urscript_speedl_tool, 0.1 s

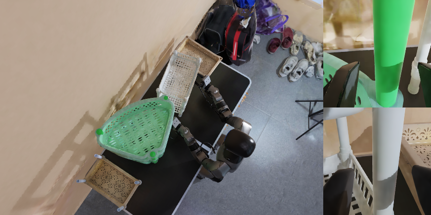R 231 1534 672, -73 4 68, 68 1 73, 45. L 24 1509 379, -77 17 62, 63 1 78, 45. Camera 1669, 0 96 28, 100 0 0

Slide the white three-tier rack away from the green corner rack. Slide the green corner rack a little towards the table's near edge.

speedl(in_tool([0.001, 0.000, 0.022, 0.00, 0.00, 0.00]), a=5) # right
rq_move(117) # right
speedl(in_tool([-0.002, 0.002, 0.031, 0.00, 0.00, 0.00]), a=5) # left
rq_move(116) # left
